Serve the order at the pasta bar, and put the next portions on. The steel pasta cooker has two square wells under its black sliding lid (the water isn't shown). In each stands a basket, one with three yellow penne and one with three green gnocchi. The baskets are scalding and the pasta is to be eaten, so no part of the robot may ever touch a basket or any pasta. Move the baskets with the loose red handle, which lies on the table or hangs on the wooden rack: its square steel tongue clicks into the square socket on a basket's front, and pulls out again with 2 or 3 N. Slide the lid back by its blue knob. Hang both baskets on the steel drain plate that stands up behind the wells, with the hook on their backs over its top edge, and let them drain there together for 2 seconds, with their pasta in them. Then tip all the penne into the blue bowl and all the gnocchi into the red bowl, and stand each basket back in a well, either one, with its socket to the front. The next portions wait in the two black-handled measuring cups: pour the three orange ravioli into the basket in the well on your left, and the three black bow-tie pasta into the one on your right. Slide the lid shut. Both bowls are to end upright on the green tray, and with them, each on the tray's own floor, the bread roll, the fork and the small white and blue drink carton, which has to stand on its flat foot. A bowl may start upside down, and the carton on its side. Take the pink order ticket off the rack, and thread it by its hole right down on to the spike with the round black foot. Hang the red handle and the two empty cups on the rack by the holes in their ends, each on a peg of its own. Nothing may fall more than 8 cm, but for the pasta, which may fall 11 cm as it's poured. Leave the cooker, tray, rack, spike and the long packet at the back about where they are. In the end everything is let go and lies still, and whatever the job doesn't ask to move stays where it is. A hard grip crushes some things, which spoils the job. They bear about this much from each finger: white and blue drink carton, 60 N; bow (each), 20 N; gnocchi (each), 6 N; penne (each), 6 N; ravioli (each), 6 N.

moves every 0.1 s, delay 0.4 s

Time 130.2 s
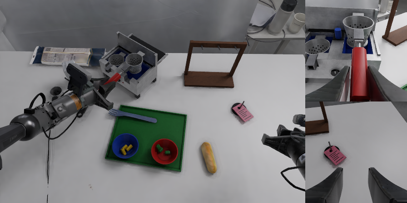C557 R591634318519557580597500477030 L468646364559533574578500438018

L501524497498500501490
L501520497
L500516497497500502490
L501512496497500502490
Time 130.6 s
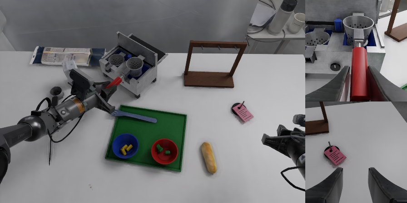C557 R591634318519557580597500477030 L469653365558532574579500438018

L501509496
L500508497
L500507497
L499506497
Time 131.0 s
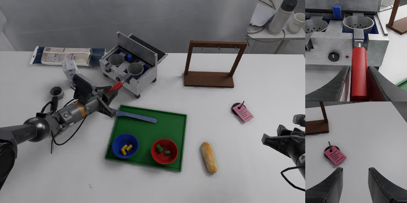C557 R591634318519557580597500477030 L469658364558534574579500438018

L499505497
L500505497
L500505497
L500504498
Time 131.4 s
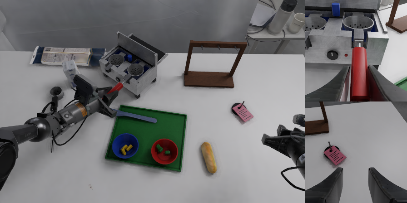C557 R591634318519557580597500477030 L469658364558535573578500438018

L499502499
hold
hold
hold
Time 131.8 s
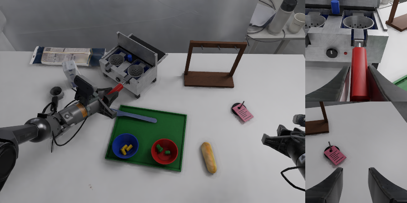C557 R591634318519557580597500477030 L469659364558536573578500438018

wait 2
R497497504502497497500 L499500500
R494493507505494493500 L499500499
R480492513507484484500 L497500498
R467492518509475477500 L496500496
R449495522511465471500 L495499494
R437499524512459468500 L494499493
R427503524514456468500 L492499492
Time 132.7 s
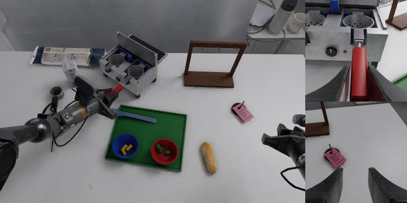C557 R589633320517553583598496482030 L469660363558536573578499438018

R422504522516455469500 L491499492
R420506521517455473500 L491498491
R421509520517456477500 L490498490
R431511519514462484500 L487499489500499501490
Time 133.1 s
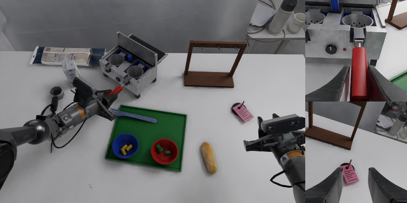C557 R571631327495538592591464520030 L468660362558536573579499438018

R441512518512468489500 L484499488500497501490
R459508512508478494500 L488493490497491500490
R473505507506485496500 L492486492494486497490
R485502503503492498500 L511473492489482492490
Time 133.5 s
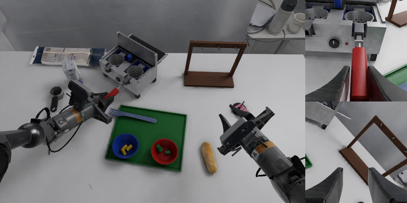C557 R547636333459529586559437550030 L464660358557537573579499439018

R490501501502495499500 L531464490485480487490
R493500500 L550461485479481479490
R494500500 L560459483475481474490
R495500500 L566462482470483470490
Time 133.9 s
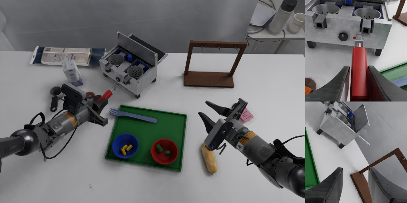C557 R538639337445526579546430555030 L462656355547541578586495450018

R495500500 L568466480467485469490
R496500500 L565472480463488468490
R497500500 L563477480461490469490
L561484481459494471490
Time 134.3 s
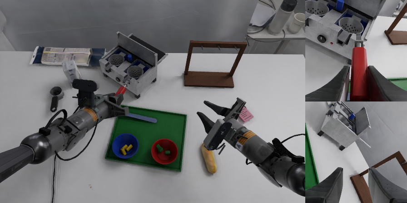C557 R537639337444525579545429554030 L481644350541550576590464475018

L560491480458497473490
L556496485460499476490
L553499488461500477490
L542503494468501482490
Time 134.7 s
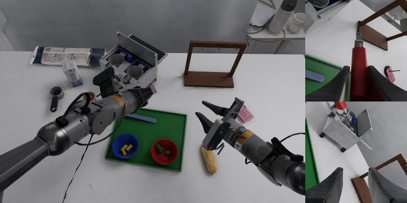C557 R536639337443525578544429555030 L502635345552562559572431509018

L532505500474501485490
L519504502482501491490
L510501503489500494490
L504498502494500497490
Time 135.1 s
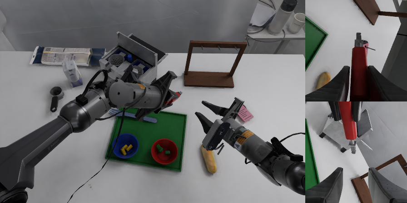C557 R536639337443525578544429555030 L520635341568566532551425543018

L501497502498500498490
L500497502
L500498502
L499498503
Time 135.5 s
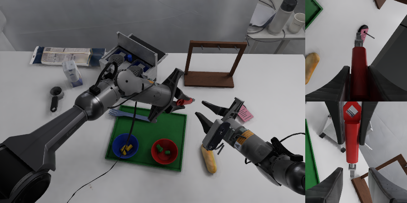C557 R536639337443525578544429555030 L525637341574564522545429554018

L499498502
hold
hold
hold
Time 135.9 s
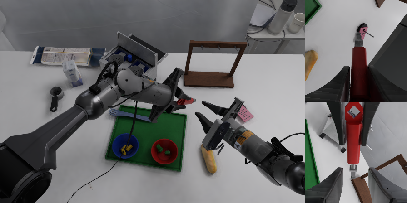C557 R536639337443525578544429555030 L526636341574563521545429555018

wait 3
R500500502
R499500504
R496502509501501501500
R492504514501500502500
R489505518
R487505520502499501500
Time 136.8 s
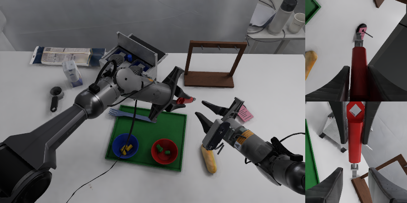C557 R536639337443525578544429555030 L525636341574563522545429555018

R488505518
R491504516
R494502512
R496501509
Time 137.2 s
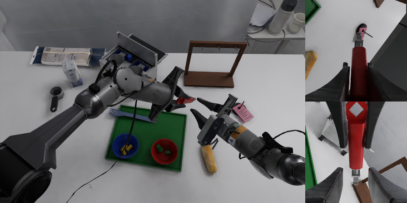C557 R532641342441524577545430556030 L525636341574563522545429555018

R499500506
R500501504
R501501502
R502500502
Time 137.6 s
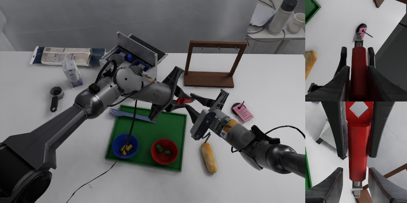C557 R529642346441523577545430556030 L525636341574563522545429554018

R502500501501501500470
R502500501501501500470
R501500501501501500482
R501500500500501500483
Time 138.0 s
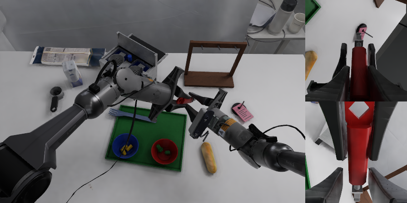C557 R528642347441523577545430555030 L525636341574563522545429554018

R501500500500500500483
hold
hold
hold
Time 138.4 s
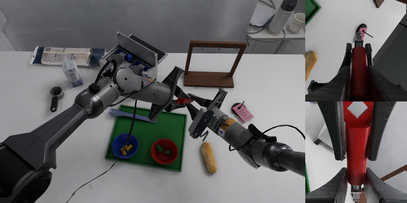C557 R528642347441522578545429555019 L525636341574563522545429554018

hold
L501500500499500500519
L500500500499500500519
L500500500500500500514
hold
L500502499
hold
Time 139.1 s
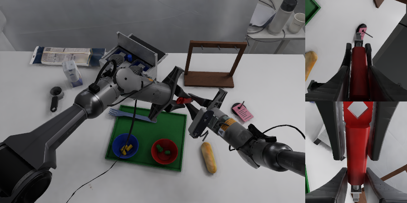C557 R528642347441522578545429555019 L525636342574563522544429555035

hold
L498501499
L496499498
L489493495500501501500
L481486493
L472480492505505502500
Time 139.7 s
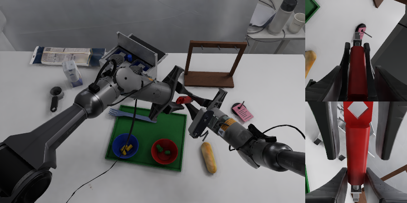C557 R528642347441522577545429555019 L525636342575563522544429555036

L467477493509508504500
R503499500500501501490 L468487497517515508500
R505499500499502501490 L471498501522520511500
R517500506496510506490 L474513506528527515494
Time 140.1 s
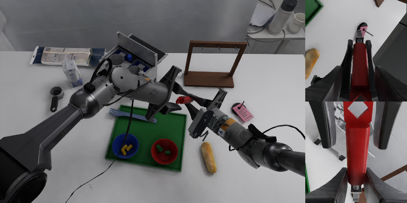C557 R528642347441522577545429555019 L521632340574564521546429553036

R529500511492516510490 L476522509530531517494
R547502524488527517490 L477527511532535518500
R559504535485534522490 L477530512532536518500
R565506543484539528490 L477529513532537517500
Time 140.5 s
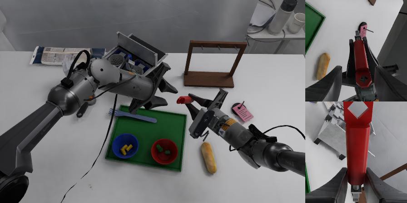C557 R529643347442523578547431555019 L512629340573565520561425526033

R567508547484541532490 L476527513531538516500
R564510548487538533490 L475527512530539516500
R560510547490536533490 L475527511529540515500
R549508545494529528490 L474527510528541514500
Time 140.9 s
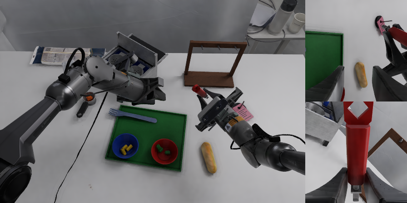C557 R545644357465525590576452543019 L505638343567572515573437473030

R539507543497523523490 L473527509527542513500
R525507535498514515490 L472527508526542513500
R515508529499508509490 L472526508526543512500
R507506518499504504490 L472526507523541510500
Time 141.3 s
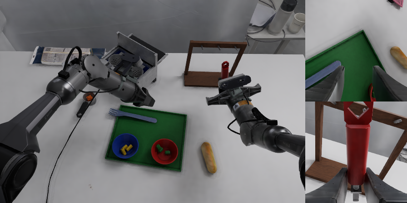C557 R564647373495530595599487510019 L497647347562578510557464426030

R504504511 L472525506521540509500
R502501506 L474522505516533508500
R501499503 L477519503512527507500
R501498502 L484513502507517504500
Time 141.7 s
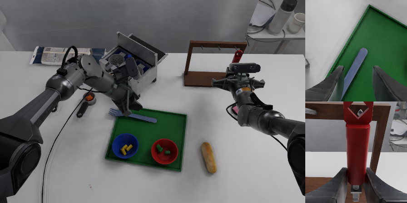C557 R570650383503531595600500497019 L488656350556583505517494402030

R501498502 L489508501504511503500
R501498502 L493504500502505502500
R501498502 L496502500
L497501500
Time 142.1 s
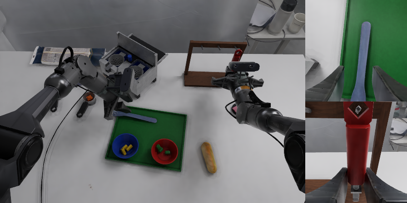C557 R570651384503531595600500497019 L481662351552586501484510402030

L497501499
L497501499
L497501500
L497501499
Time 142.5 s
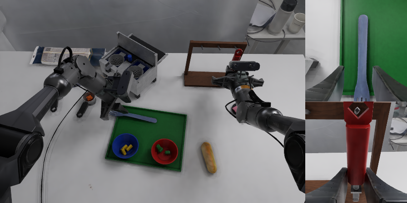C557 R571650385503532595600501496019 L480663351551586500480512403030

L498501499
hold
hold
hold
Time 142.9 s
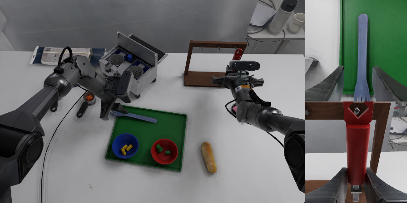C557 R571650385504532595600501496019 L480663351550586500480512403030

L500502500
R500500501 L502503500
R500501503 L505510500
R500502504499500500490 L509517499499499499500
R501504506 L512525497
R501505506 L516529496498499499500
R501506507 L517526496
R500505506 L516522497
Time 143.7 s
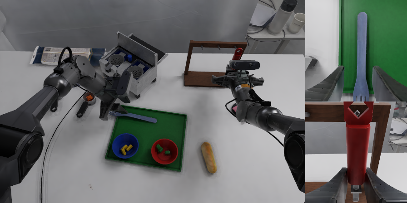C557 R571650386503531595600501496019 L479665351550587499480511403030

R500505506 L512516498
R500504506 L510512498
R500504506 L508508499
R501504505 L507506499
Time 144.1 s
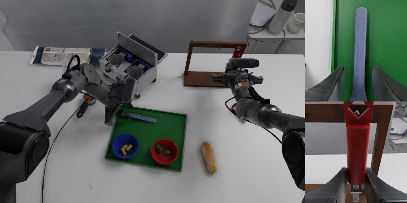C557 R571651388503532595600501496019 L482673350550587498481509402030

R501504503 L507504499
R500503502 L506503499
R500502501 L506503498
L506502499
